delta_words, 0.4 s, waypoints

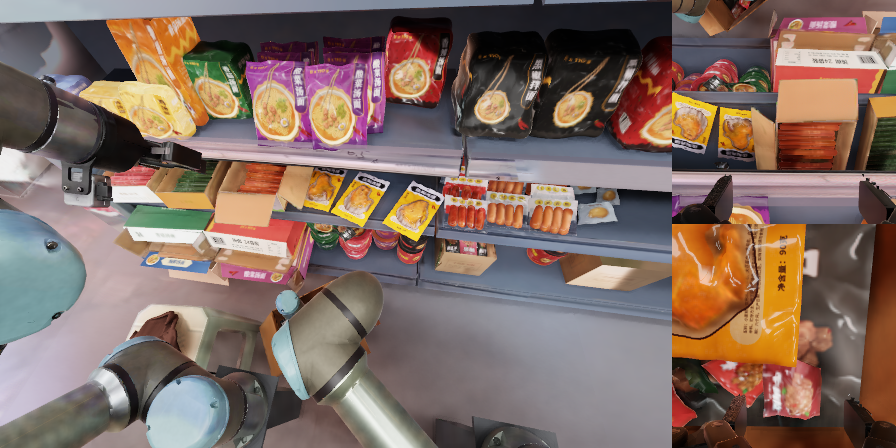R -251 1151 251, -7 100 2, -89 -5 -46, 70. L -309 330 345, 8 86 50, -99 -1 17, 87. Camera 1308, -8 85 53, 100 9 0

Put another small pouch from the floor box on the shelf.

R left 2 down 52 near 1 tipaway 0 open 1
